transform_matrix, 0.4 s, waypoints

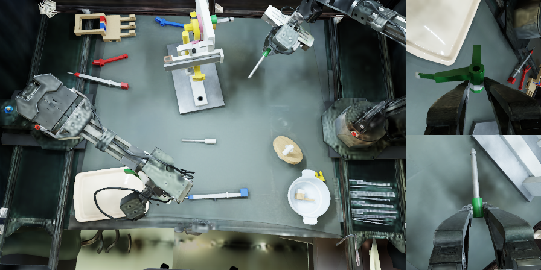R 183 -171 169, -24 40 -88, 49 84 25, 12. L -168 171 134, 30 59 -75, 58 52 63, 18. Camera -303 -5 972, 27 2 -96, 4 -100 -1
right matrix: -0.840 0.485 -0.242 0.183 0.368 0.838 0.403 -0.171 0.399 0.249 -0.883 0.169; gripper: 0.012
left matrix: -0.762 0.576 0.296 -0.168 0.620 0.518 0.589 0.171 0.185 0.633 -0.752 0.134; gripper: 0.018

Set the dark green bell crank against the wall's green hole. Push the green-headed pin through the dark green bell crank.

right matrix: -0.661 0.750 0.033 0.214 0.592 0.493 0.638 -0.148 0.462 0.441 -0.769 0.234; gripper: 0.000
left matrix: -0.959 0.189 0.211 -0.137 0.277 0.780 0.561 0.160 -0.058 0.597 -0.800 0.160; gripper: 0.000
